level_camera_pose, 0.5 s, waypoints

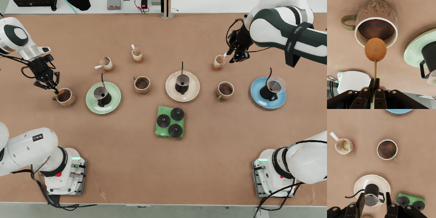R 288 726 512, -17 98 -4, 18 0 -98, 40. L -552 889 426, 36 69 -62, 87 0 50, 6. Camera 1041, -1 94 35, 100 1 0
R572682378483598496518500402040 L362722357536569438587500550006

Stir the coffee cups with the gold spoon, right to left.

L362737357538566435586499551000
